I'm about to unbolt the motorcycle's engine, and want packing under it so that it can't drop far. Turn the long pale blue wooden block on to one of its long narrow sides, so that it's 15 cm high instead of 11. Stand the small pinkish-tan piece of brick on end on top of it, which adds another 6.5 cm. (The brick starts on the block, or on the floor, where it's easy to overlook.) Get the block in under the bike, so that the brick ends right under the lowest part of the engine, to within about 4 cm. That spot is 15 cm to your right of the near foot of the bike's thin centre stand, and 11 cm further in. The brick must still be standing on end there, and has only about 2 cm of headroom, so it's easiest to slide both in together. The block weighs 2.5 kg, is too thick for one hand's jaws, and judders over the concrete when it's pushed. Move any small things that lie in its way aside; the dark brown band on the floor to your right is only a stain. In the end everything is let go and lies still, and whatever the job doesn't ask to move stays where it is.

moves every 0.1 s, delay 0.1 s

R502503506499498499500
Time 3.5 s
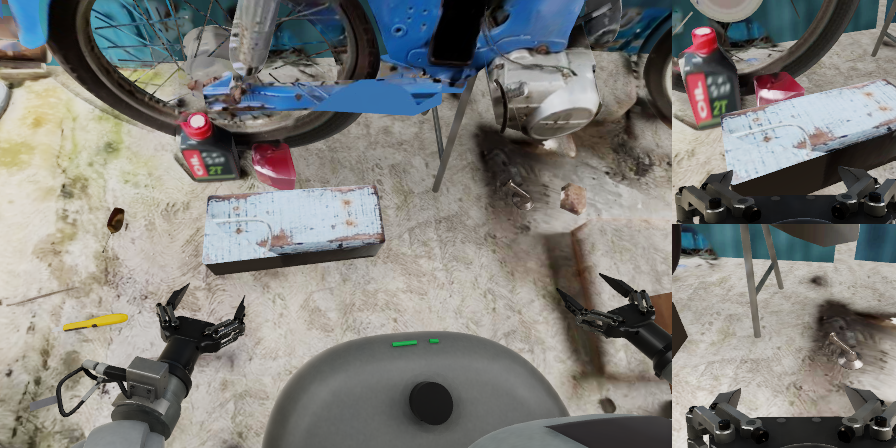C570 R630678289472559576595503532097e631605151 L463678280516562577598499480097e464592142

R504506512498496498500
R508513526497492495461
R512520536495489493461e550516544
R516524547494486491472e559516560
R518527551492484490491
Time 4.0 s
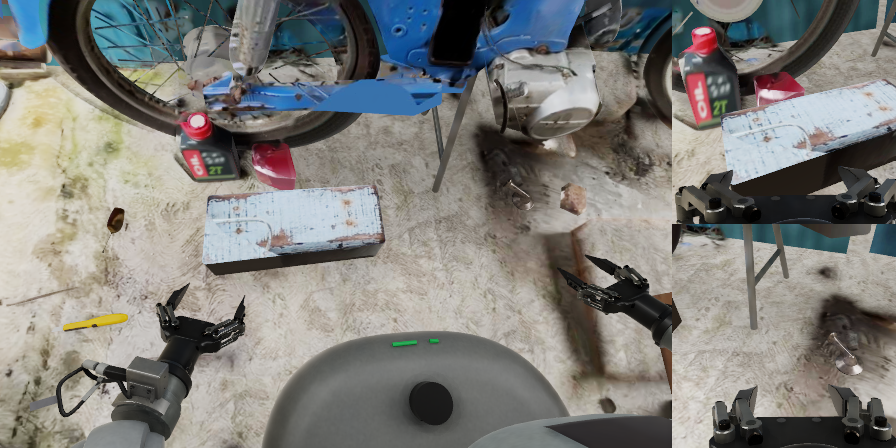C570 R634684301468565569590498543063e643610164 L463678280516562577598499480097e464592142

R520528553492484489500
R522530552492485489500
R521532550492485490500
R521532549492485490500
R518532544493488491500
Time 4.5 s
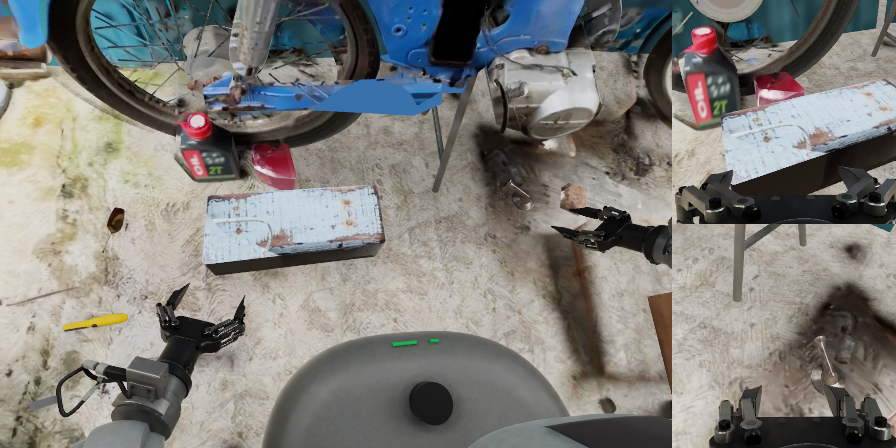C570 R643697329464579550573490568059e663615203 L463678280516562577598499480097e464592142

R514532539493490493500
R506532529494493495500
R501528524496496497500
R497523513497498499500
R498514508
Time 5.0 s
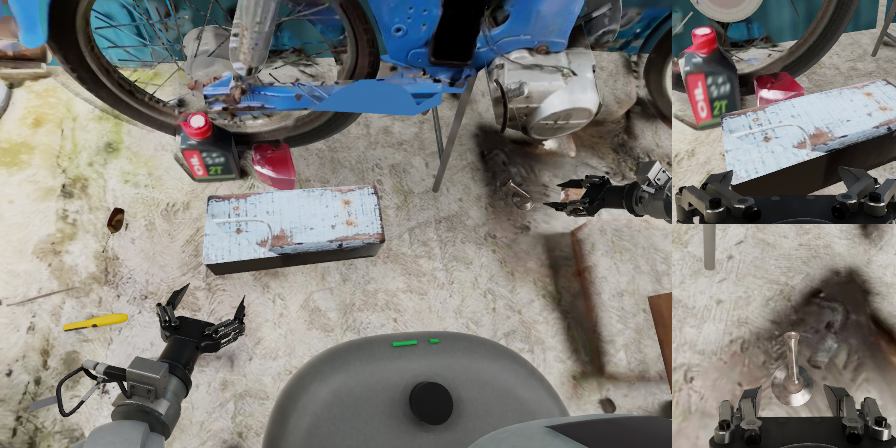C570 R647709348466586539561489578059e661615233 L463678280516562577598499480097e464592142

R499508503
R498503501
hold
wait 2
R496509504500499500492
R493517508500499500492
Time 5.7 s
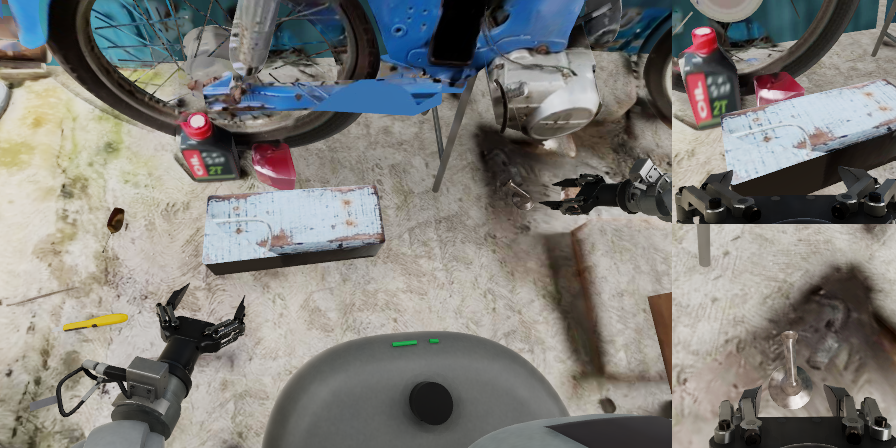C570 R647713350466586538561489578058e658615238 L463678280516562577598499480097e464592142

R489528511499500500494
R487536513
R487533510
R489527506
R493519504
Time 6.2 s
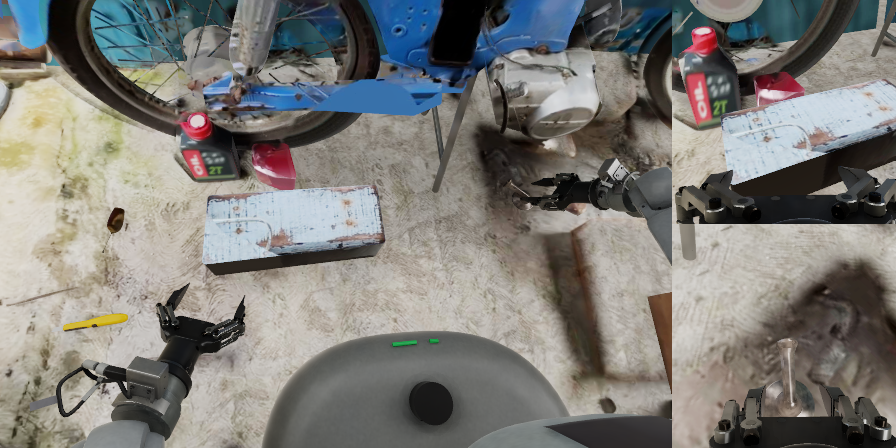C570 R642727356467586538561489579051e648616251 L463678280516562577598499480097e464592142

R494514503
R498508500500500500460
R499503498500500500460
R500501499500500500461
R501500500500500500480
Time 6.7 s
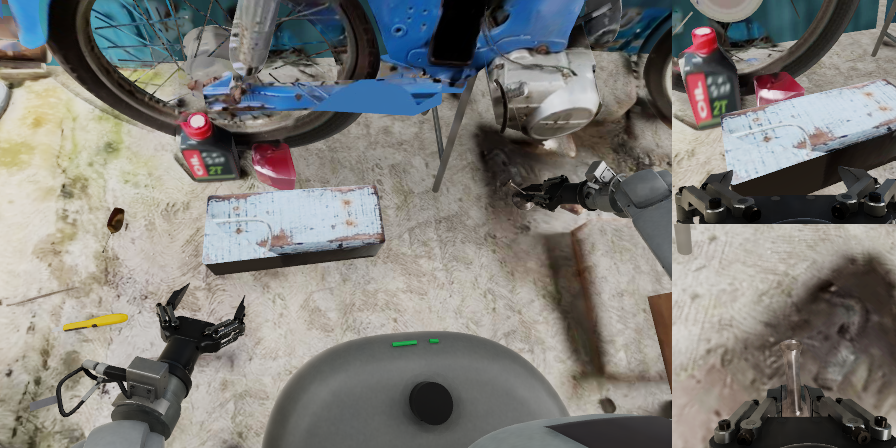C570 R640730357466586538561489579017e645616255 L463678280516562577598499480097e464592142

R501500500500500500486
R501500500500500500486
R501500500500500500486
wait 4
R501495498
R502490497
R506480493
R509471491500501500490
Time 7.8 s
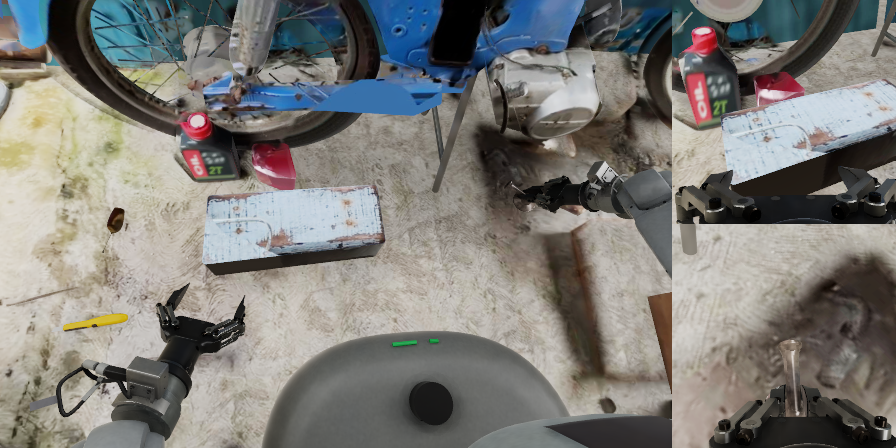C570 R640728355466587537560490579015e647617251 L463678280516562577598499480097e464592142

R517471482501503500490
R521474475502505500490
R529486461501507499490
R533492457501509499490
R536495453501510500490
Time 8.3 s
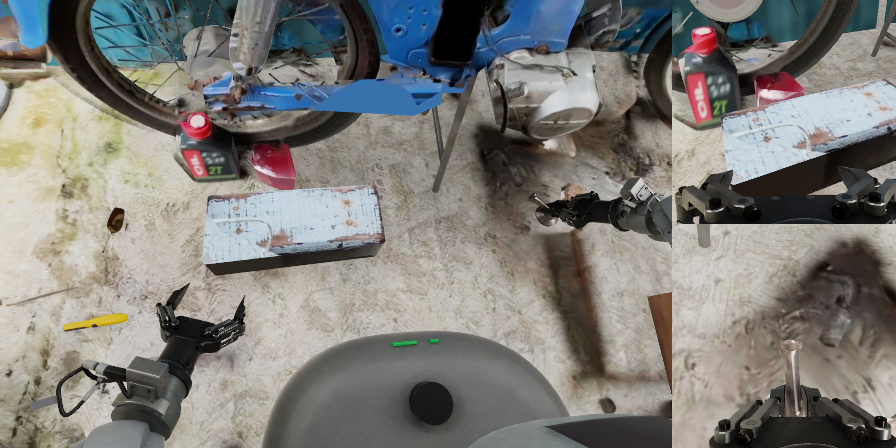C570 R650719340470587540568490573015e659617229 L463678280516562577598499480097e464592142

R536495453501510500490
R537495453501510499490
R535495453501510499490
R535497453501510500490
R534498454501510500490
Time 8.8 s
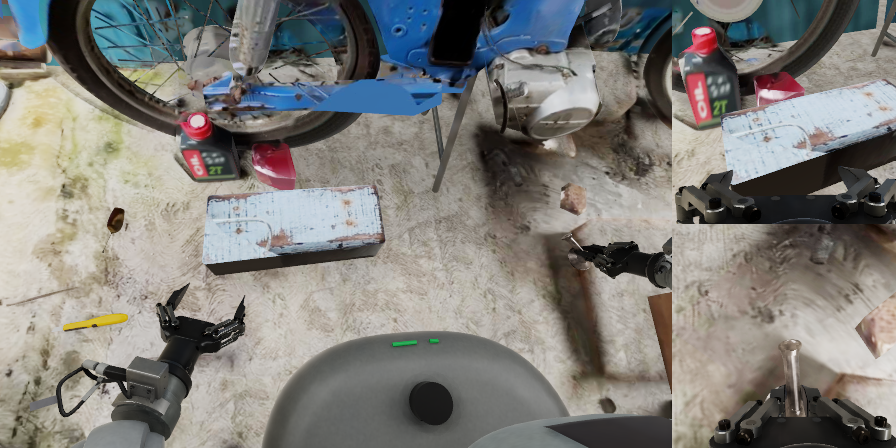C570 R669720311478587545581490558015e665613201 L463678280516562577598499480097e464592142

R530505462501508499490
R524511469501506499490
R514517479500504500490
R509522485
R504517494
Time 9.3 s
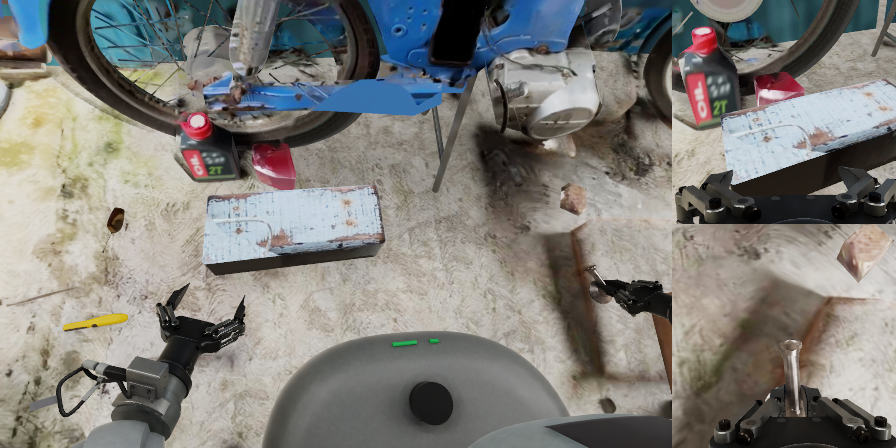C570 R679725297483586547586489551015e664611190 L463678280516562577598499480097e464592142

R501513497
R500507499
R499504501
R500501501
hold
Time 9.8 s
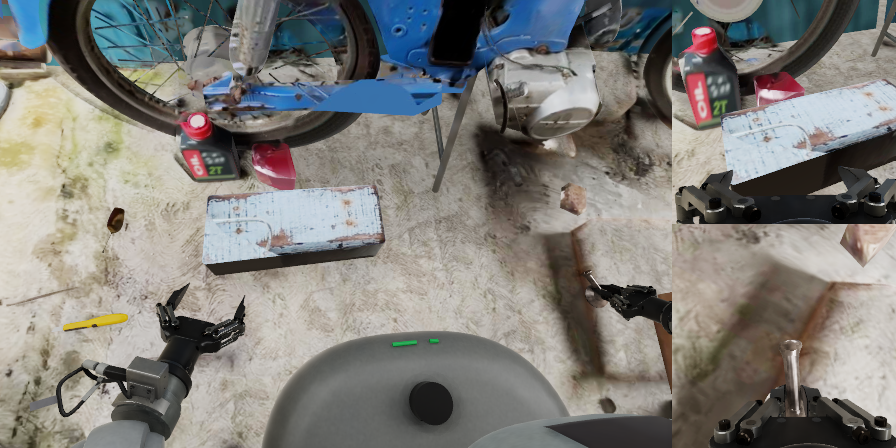C570 R680730296483587547586489550015e663613192 L463678280516562577598499480097e464592142

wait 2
R499500500500500501530
R499500500500500501530
R500500500500500500525
R500500501500500500507
hold
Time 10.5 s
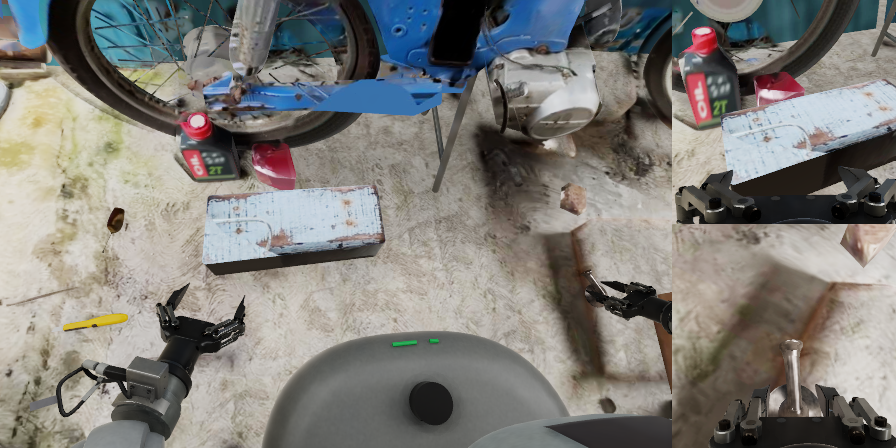C570 R680730296483586547586490550043e663613192 L463678280516562577598499480097e464592142

hold
hold
hold
R500494500
R500489500
R501475503
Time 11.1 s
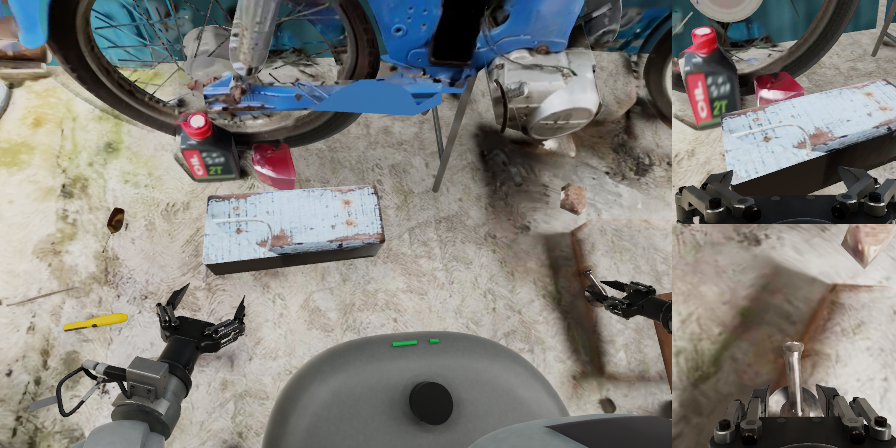C570 R679729296482587547586490550044e663613192 L463678280516562577598499480097e464592142

R502465505
R501462517502506500540
R499466525503512501540
R493475539504520503540
R492484547503526504523
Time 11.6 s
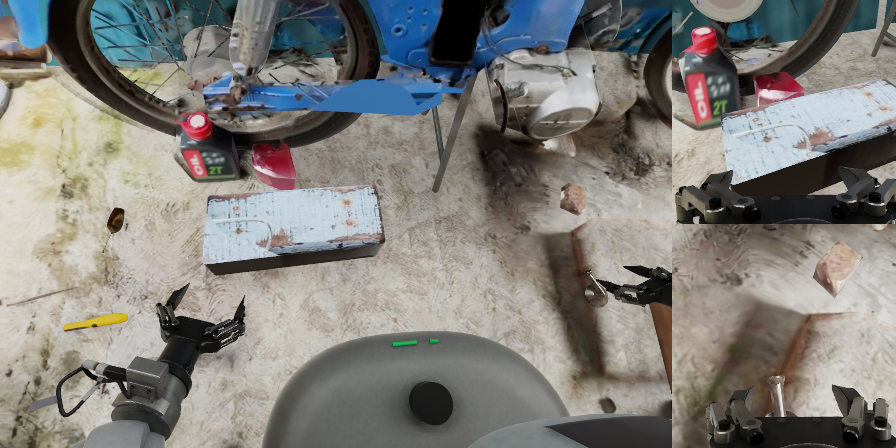C570 R680714305491586550594490534085e661613190 L463678280516562577598499480097e464592142

R487487555504528506511
R487489555505529506500
R488495551504526505500
R487499548503522505500
R497507537499513501500
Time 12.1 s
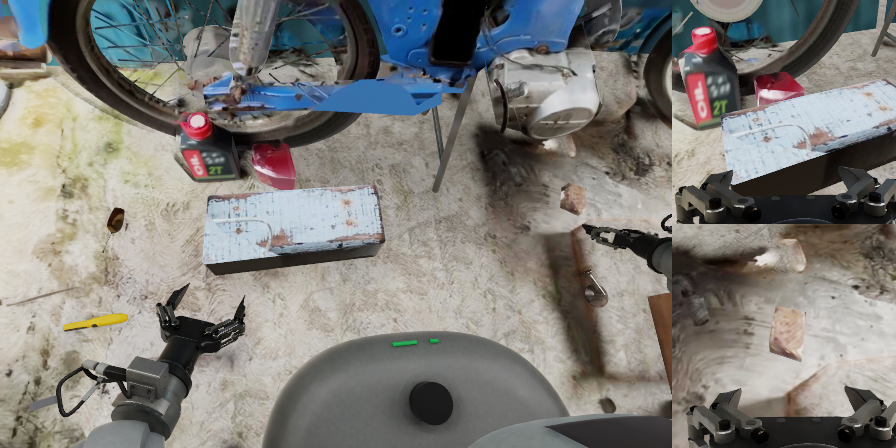C570 R675709332510582557599500483096e649625202 L463678280516562577598499480097e464592142

R498509534499506500500
R499511521500505501500
R497509512500503501500e502499516
R499506504e507496507
R502501501
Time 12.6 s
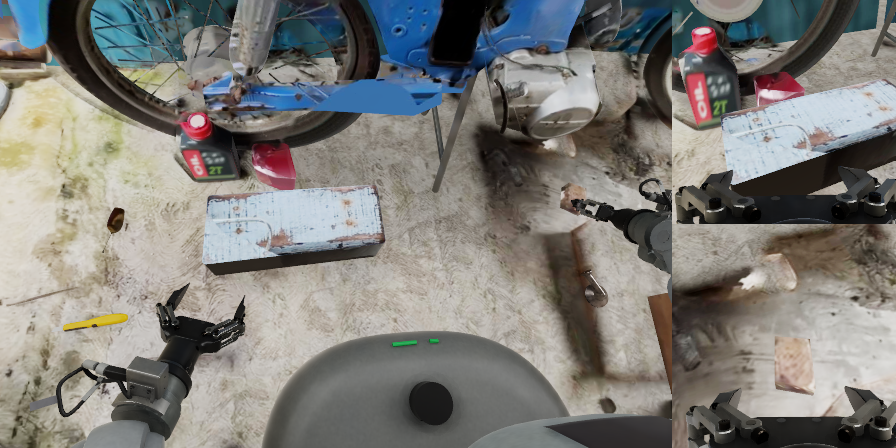C570 R674712343513582556597501476096e651625214 L463678280516562577598499480097e464592142

R503499500
R502499500
R502500500
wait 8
R502508506500500500479
R503517511500500500479
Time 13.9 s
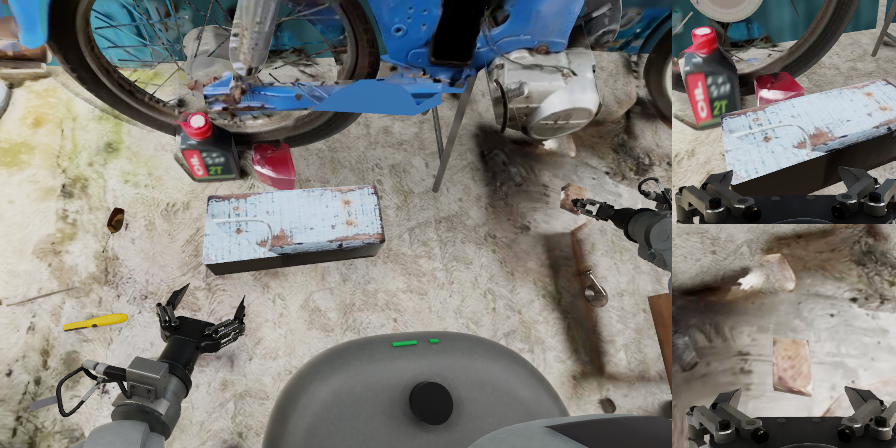C570 R675713343513582556597500476093e651624217 L463678280516562577598499480097e464592142

R504530517499500500485
R504539520e497496541
R503536516e496495539
R505532509
R503524505
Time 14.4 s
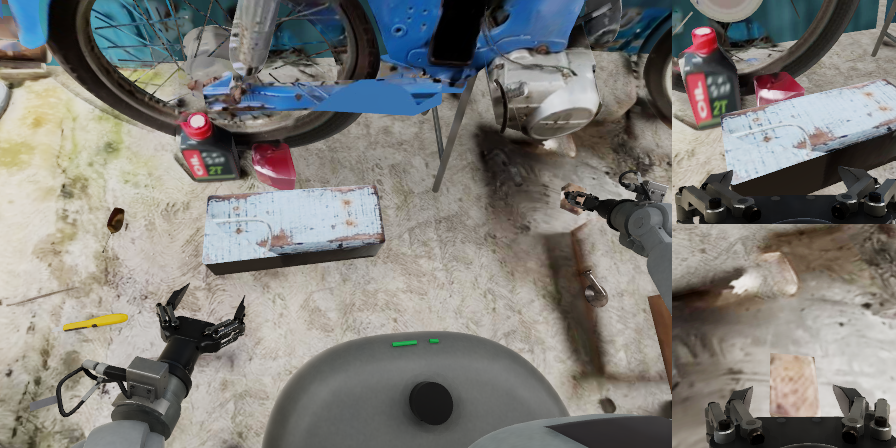C570 R678726354514581557597500476076e650623232 L463678280516562577598499480097e464592142

R498517504
R497510501499499500460
R497504499499499500460
R497502499500500501460
R499502499500500500460
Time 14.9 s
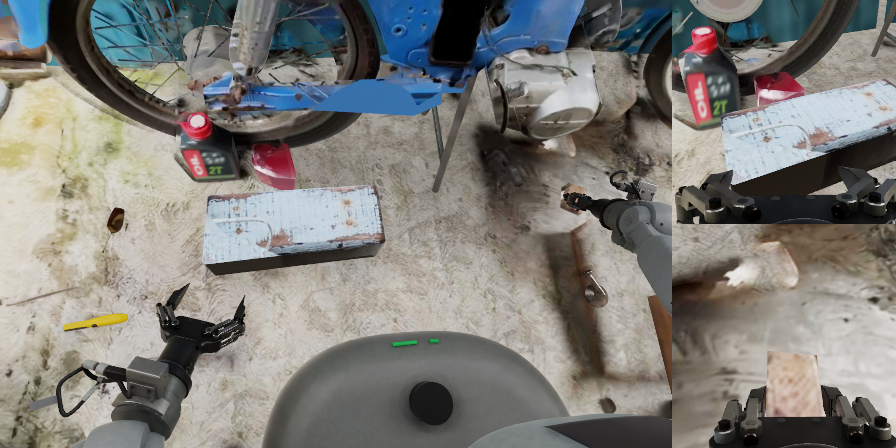C570 R678731356513582556597500477048e648622239 L463678280516562577598499480097e464592142

R499502499500500500460
R499502499500500500460
R499502499
R499502499
R499502499
R499502499
R499502499
R499502499
R499502499
R499502499
R499502499
R499502499
R499502499
R499502499
R499502499
R498496497
R497491495
R495480492
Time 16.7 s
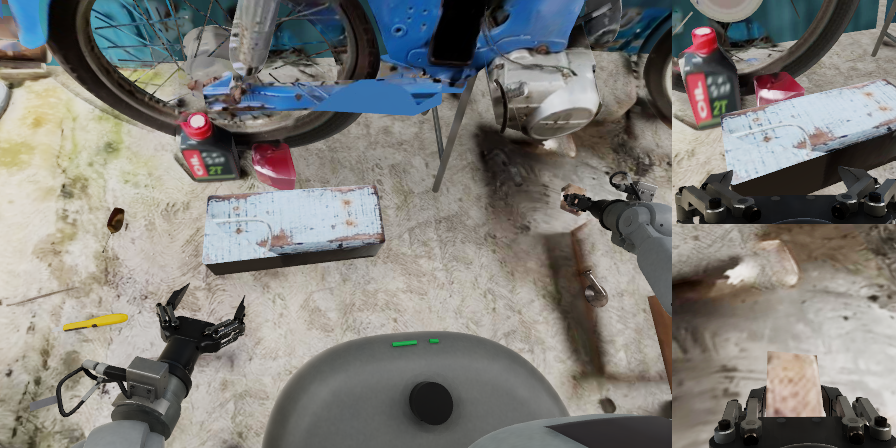C570 R678730354514582555597500477048e648622236 L463678280516562577598499480097e464592142

R494470490
R488470480501498500490
R483475471501497500490
R478486459501496500490e517493448
R474492453502495500490e518489447
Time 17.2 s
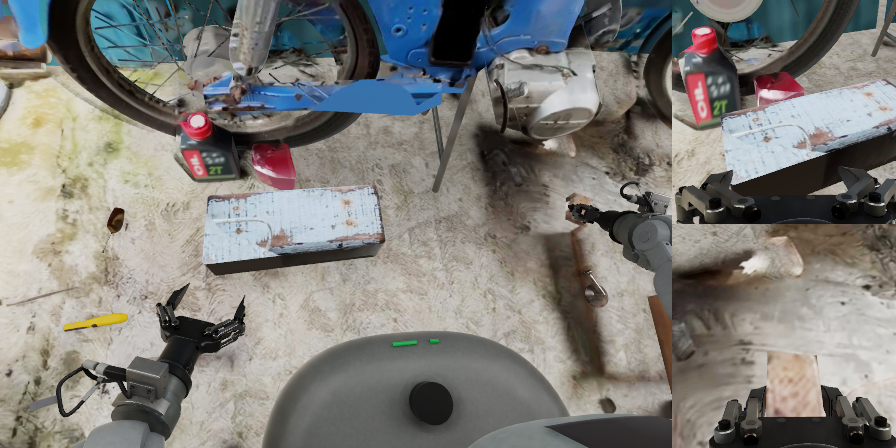C570 R672721342512583555598500479048e653623218 L463678280516562577598499480097e464592142

R473496448501493499490
R471497448500494500490
R473496450501495500490
R473496450501495501490
R473498448500495500490e511477461
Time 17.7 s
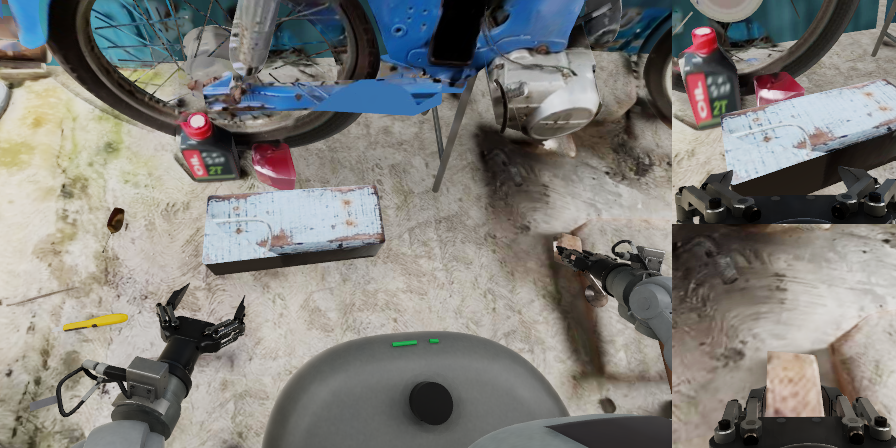C570 R658721314507583556599500488048e658617192 L463678280516562577598499480097e464592142

R474498450501495500490e510476465
R475506457501495500490
R479514462500496500490
R484518475
R488522482
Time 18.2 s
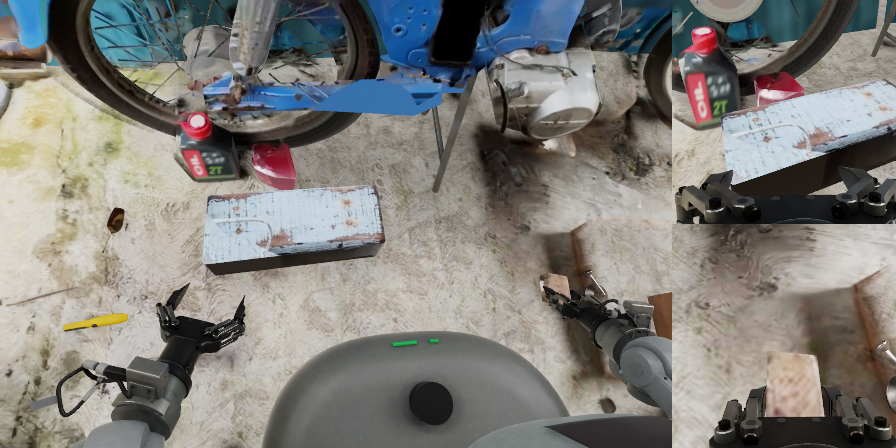C570 R648724292504582557600499495048e660609178 L463678280516562577598499480097e464592142

R494518491
R496513496
R498507500
R498504500
R498502501
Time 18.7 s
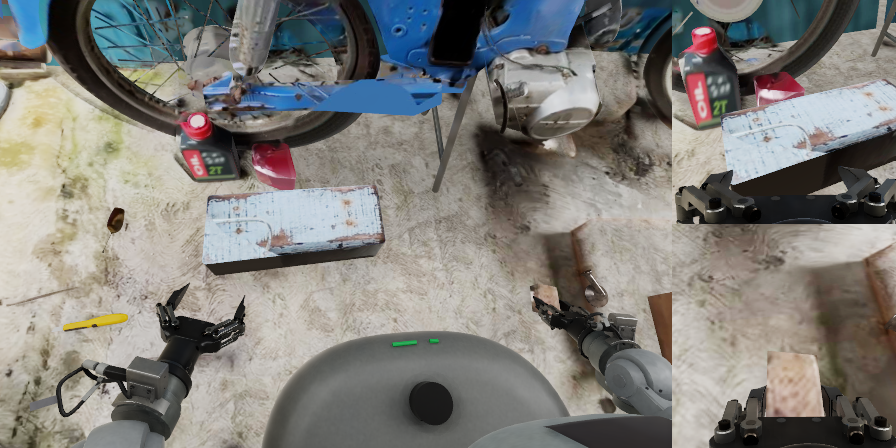C570 R646731288503582557600499495048e658611177 L463678280516562577598499480097e464592142

R498502501
R498502501
R498502501
R498502501
R498502501
R498502501
R498502501
R498502501
R498501501
R498501501
R498502501
R498502501
R498502501500500501528
R498502501500500501528
R498501500500500500525
R497500499500500500508
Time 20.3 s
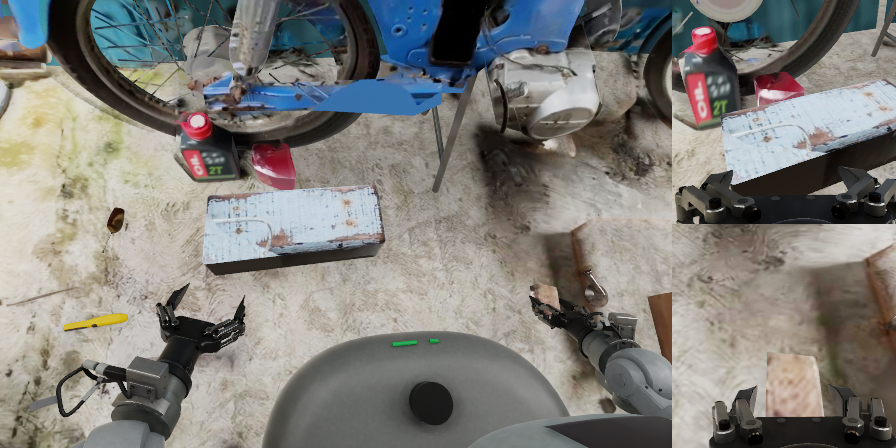C570 R646731289503582557600500495071e658611178 L463678280516562577598499480097e464592142

R497501499
R497501499
R497500499
R498500499
R498495498 L498503502500503502460
R498490497 L495506504500505504460
R500477495 L490512510501510509460
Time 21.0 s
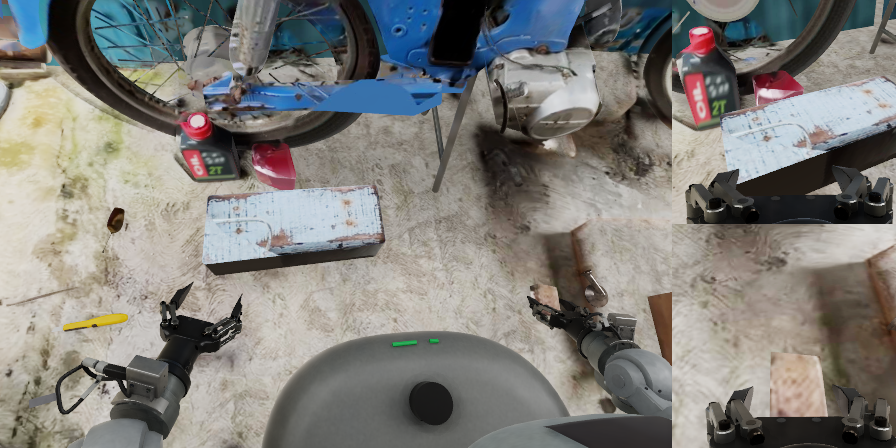C570 R645730288503582557600500495075e658610177 L463679281517562577597501478077e462592143

R502467494 L486517513501515512479
R509463498501498500490 L482522516501518514491
R516465503501496500490 L479525517501520516500
R532474512501492500493 L479526517500520516500
R542482519502488500500 L478526517500520516500
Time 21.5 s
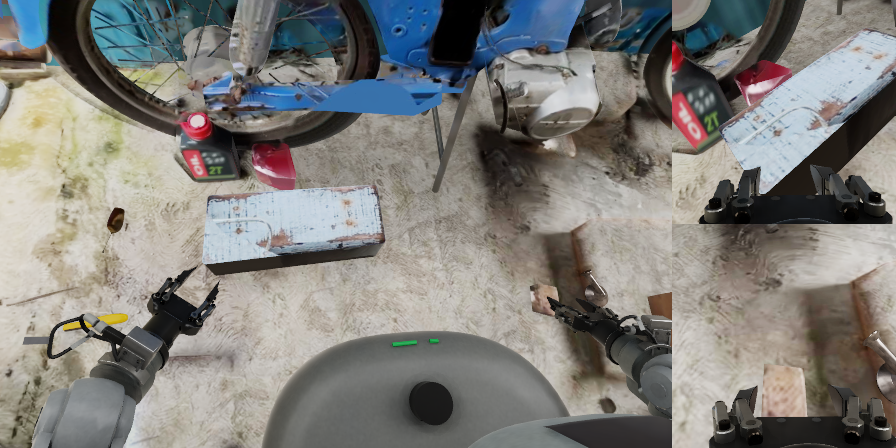C570 R649716287499582557600501500066e665600173 L455688289524565572582525449047e447594157

R557488522502487498500 L479526516501520516500
R560493522501487498500e525483527 L478526516501520517500
R563493525502487498500e520489530 L478526516500520517500
R563493525502488498500 L478525517500520516500
R563495522501488498500 L478526517501520516500
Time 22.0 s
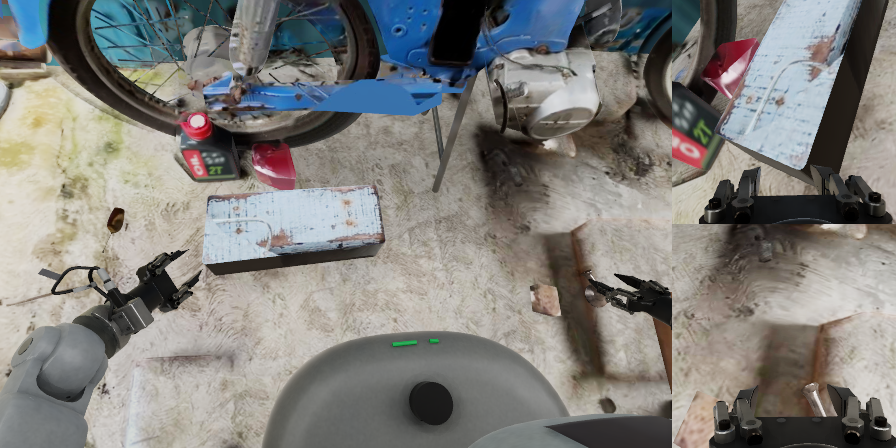C570 R676709300483579559596502527066e679592188 L444701300530573562542548423047e434596178

R560496521501487499500 L477526516501519516500
R553502518501490499500 L479525516500517515500
R545508516500492498500 L481524517500516514500
R523519513499495499500 L490524517501512510500
R508527512 L497525515501507506500
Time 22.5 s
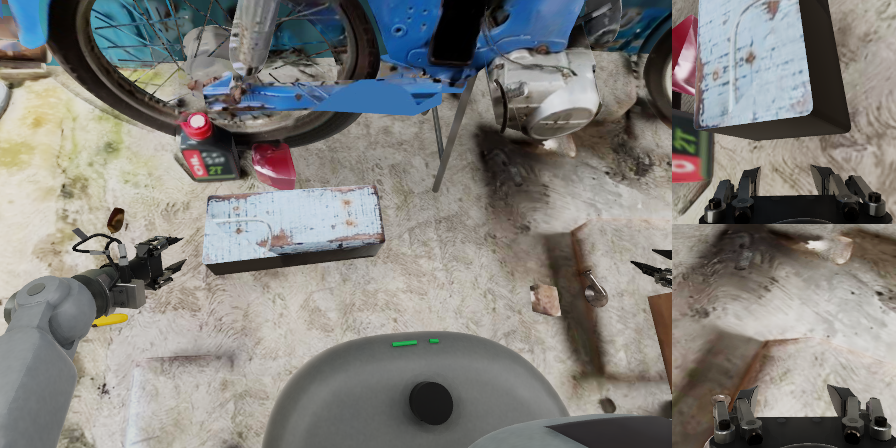C570 R697709312473578557590499544066e681595206 L436712308528579554504556417047e432601194

R494531508 L507527512500503503500
R491529509 L510526513
R492521506 L512523513
R493515503 L510521511
R496508499 L506515507
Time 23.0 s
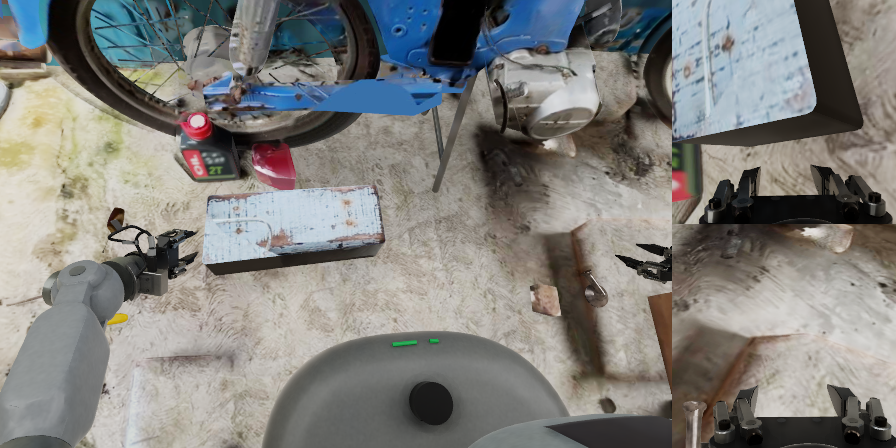C570 R697720317473578556590499544066e675604218 L440725316527580554498556417047e438610205

R497503499 L504511504e502502512
R498502499 L501505502e499499508
R498502499
R497502499 L498500500
R496502499
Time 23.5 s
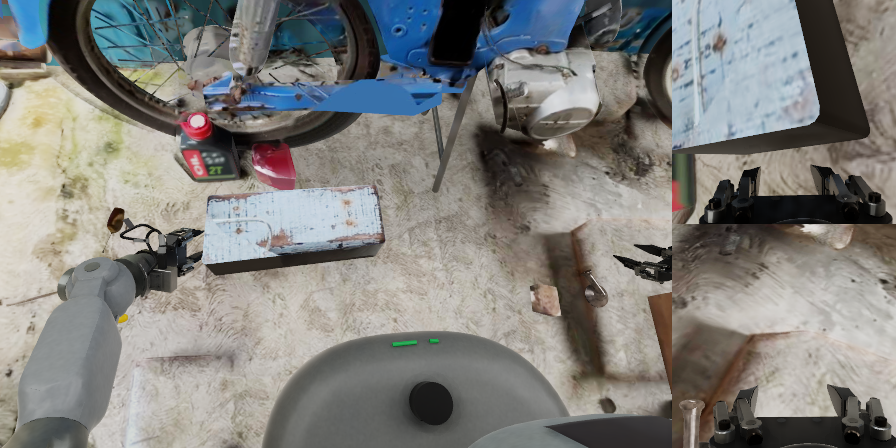C570 R697721317473578556590499544066e674605219 L442728317528580553498556417047e440611208

R496502499
R497502499
R497502499
R497502499
R497502499
R497501499
R496501499
R497501499
R498502499
R498502499
R498502499
R497501499
R497501499
R498501499 L504502501
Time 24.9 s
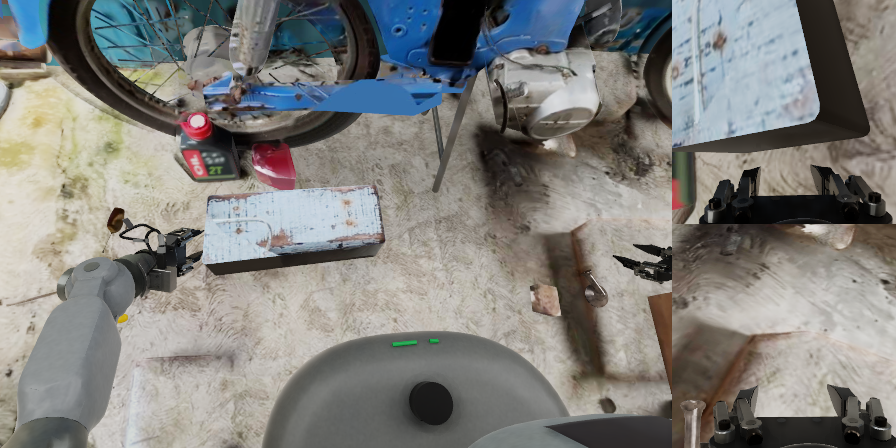C570 R697721317473578556590499544066e674605219 L441728317527580553498556417047e440611208

R499502498 L508505502
R499502499 L512502501
R498502499 L514497500
R497501499 L513495501
R497501499 L511494503
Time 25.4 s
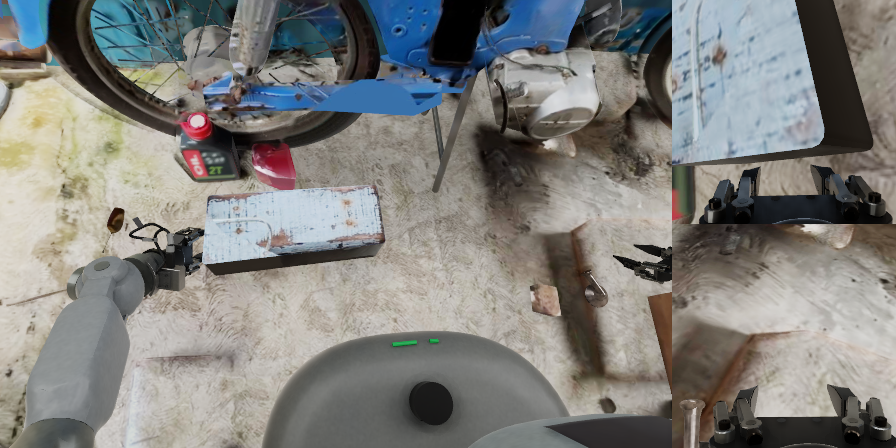C570 R697721317473578556590499544066e674605219 L446728318527580553498556417047e440612208

R497501499 L510494503
R498502499 L513493504
R498502499 L516494504
R498501499 L519494504
R497501499 L523493505501502497500
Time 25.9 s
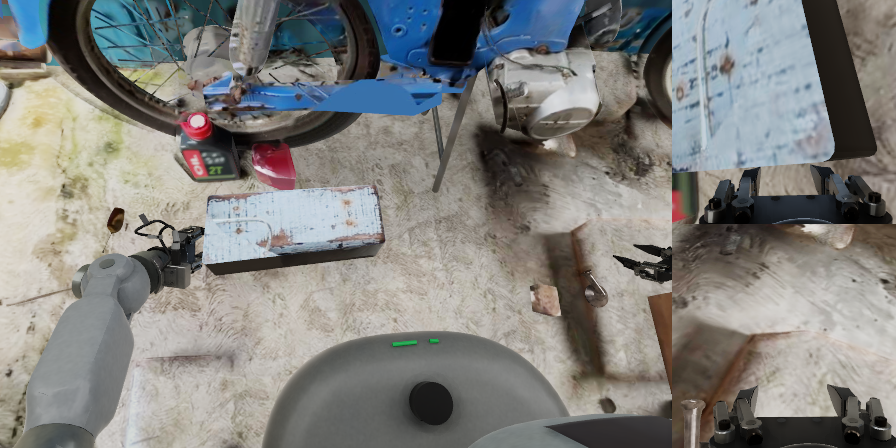C570 R697721317473578556590499544066e674605219 L446727318524582553498555416046e440612206

R497501499 L528492505501502497500
R498502499 L532491506502502497500
R498502499 L535491507502503496500
R498501499 L539490507502503496500
R498501499 L540490507501502496500
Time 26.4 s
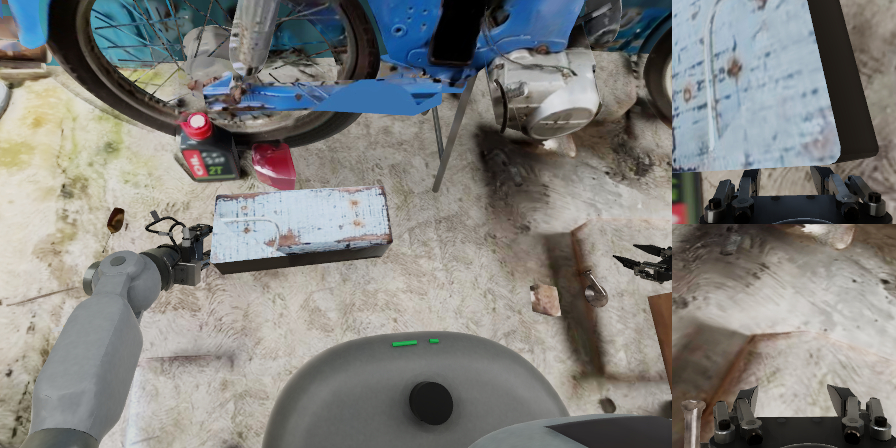C570 R697721317473578556590499544066e674605219 L451724319523582553498554416046e440612205

R498501499 L543489507501503496500
R498502499 L544489507502503496500
R498501499 L543490506502502496500
R498501499 L543490504501503496500
R498501499 L543490504501503497500
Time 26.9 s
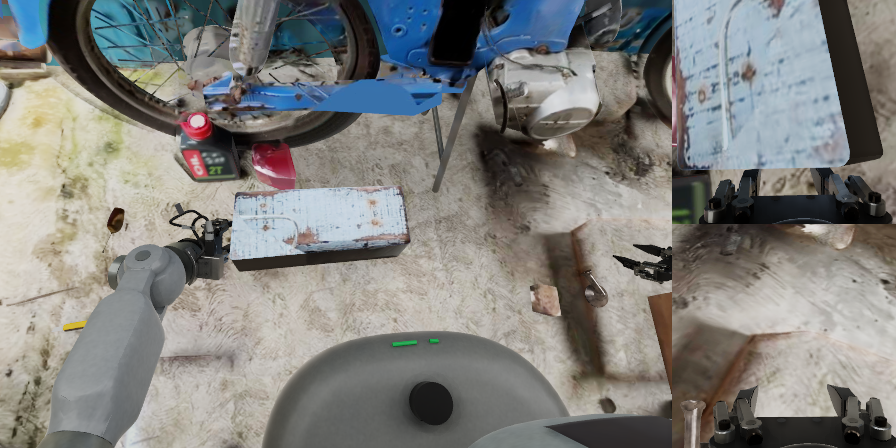C570 R697721317473578556590499544066e674605219 L461722321523582553499554416046e442613204

R498502499 L543489505502503497500
R498502499 L543489504502503496500
R498501499 L543489503501503496500
R497501499 L542490503501503497500
R497501499 L542490503501503497500
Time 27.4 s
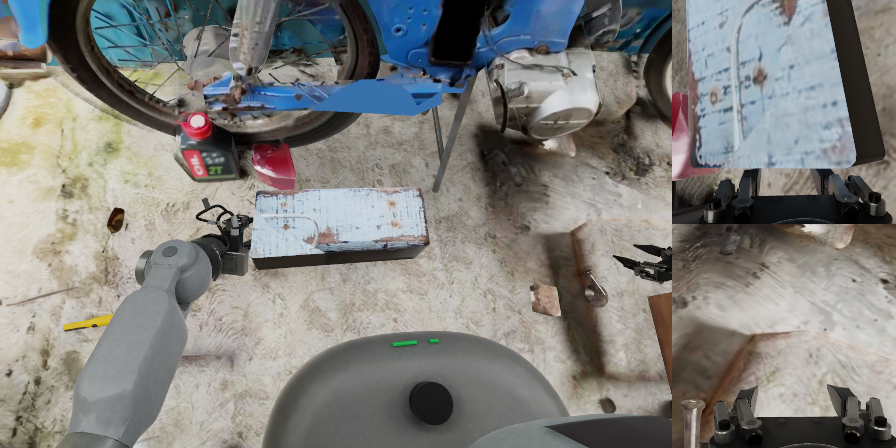C570 R697721317473578556590499544066e674605219 L472718322523582553498555416046e444615203

R498501499 L544489502501503496500
R498502499 L544488502501503496500
R498502499 L543488501501502496500
R498502499 L542488501502502496500
R498501499 L542489500502503496500
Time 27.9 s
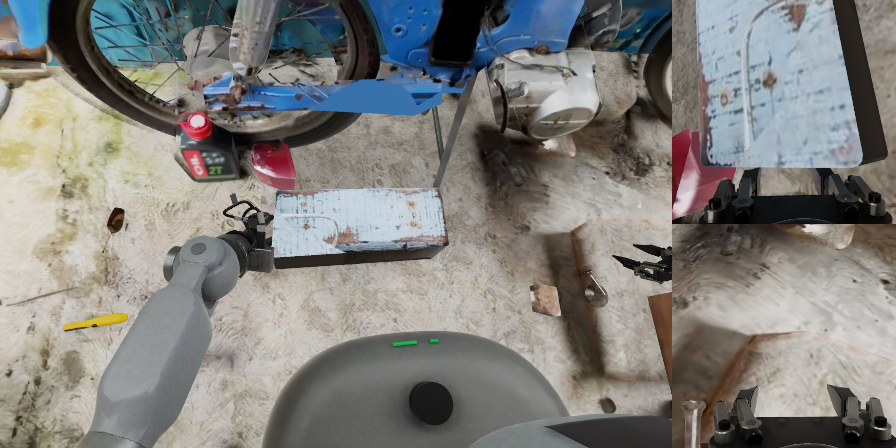C570 R697721317473578556590499544066e674605219 L483716323523582553499554416046e447617203

R498501499 L542489501501503497500
R498501499 L539489500501503497500
R498501499 L537490500501503496500
R498501499 L532492499501503496500
R498501499 L528493499501502497500
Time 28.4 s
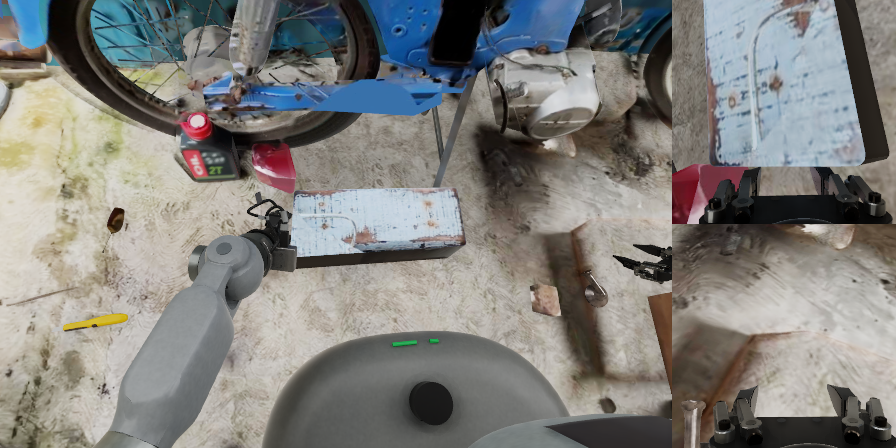C570 R697721317473578556590499544066e674605219 L493713323524581553498555416046e449619203

R498501499 L519494499501502497500
R498501499 L513496499501503496500
L507497499501503496500
L502498499500502497500
L500498499
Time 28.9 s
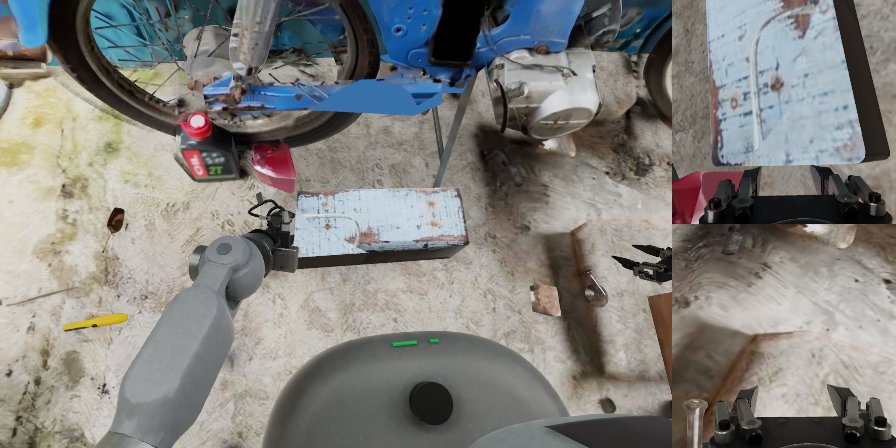C570 R696721317472578556590500544066e674605219 L494712323526581553498555417046e449619203

L498499500
L495500500
L493501500
L493501500
L495501500
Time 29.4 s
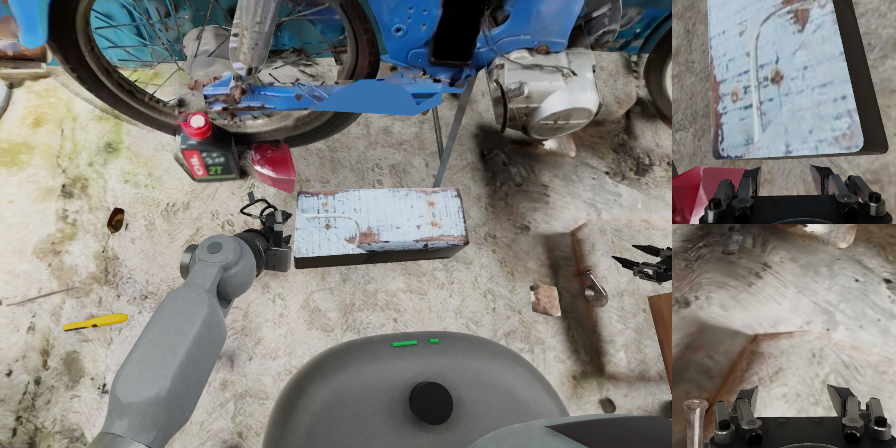C570 R696721317472578556590500544066e674605219 L492712323528580553498555417046e448618203

L497500500
hold
hold
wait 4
L496505500
L492510500
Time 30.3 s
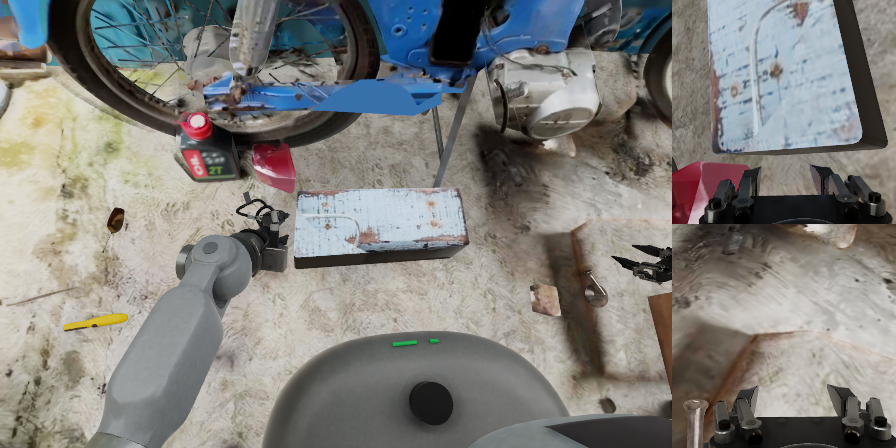C570 R696721317472578556590500544066e674605219 L490712323528580553498555417046e448618203

L492524500
L496533501
L499525498
L500521498
L503522501
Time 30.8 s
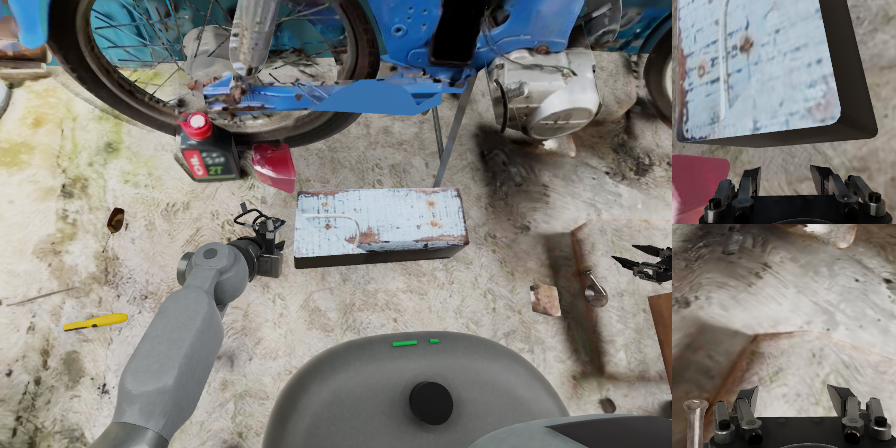C570 R696721317472578556590500544066e674605219 L488723323528580553498555417046e451620205

L509518498
L511510497
L513499501
L514496501
L513494501
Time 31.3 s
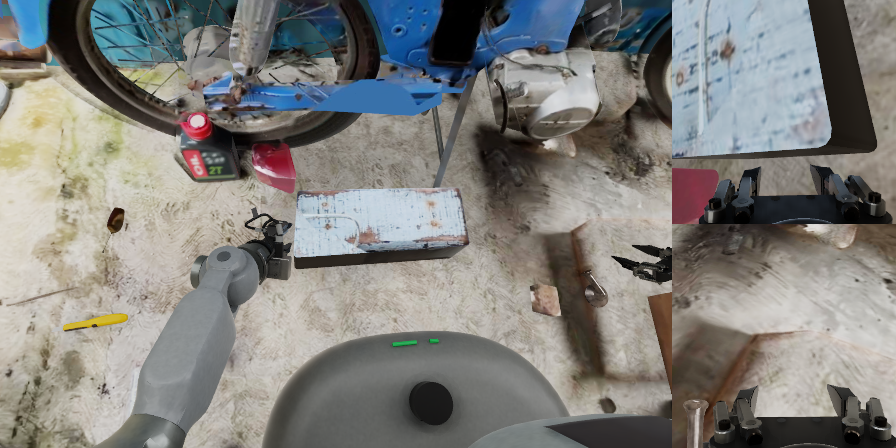C570 R696721317472578556590500544066e674605219 L492728324528580553499555417046e454622207

L512494500
L512494501
L515492501
L518493501
L521493502
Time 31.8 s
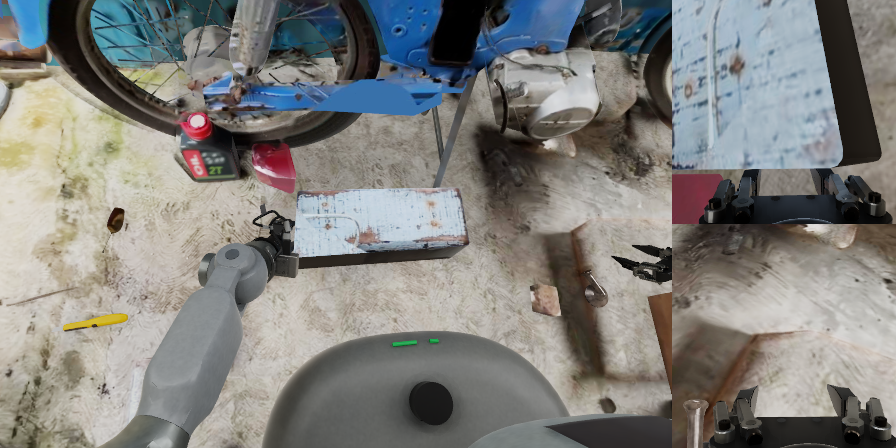C570 R696721317472578556590500544066e674605219 L494726324525581553498555416046e455623206

L526493502
L531491502501502498500
L536490502501502497500
L539489502502503496500
L540489501501503496500
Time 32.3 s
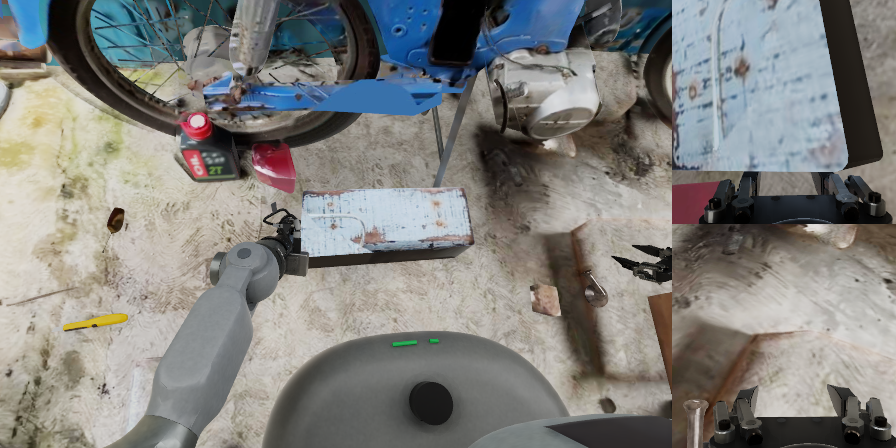C570 R696721317472578556590500544066e674605219 L498725324524582553498555416046e456624206

L540489500501502497500
L541488501501502497500
L544488500501503496500
L544488500501503497500
L542487501501503497500
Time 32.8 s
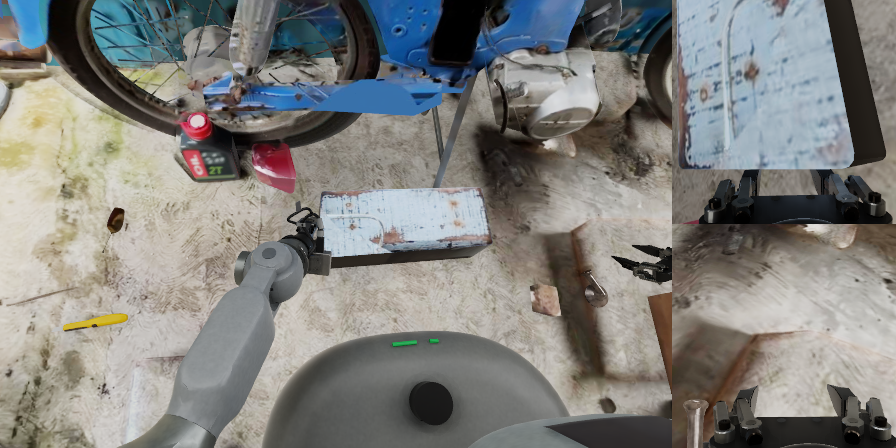C570 R696721317472578556590500544066e674605219 L508722324524581553499555416046e460626207

L542487501501503497500
L541487501501502497500
L542486501501502497500
L542486501501503497500
L542486501501503496500
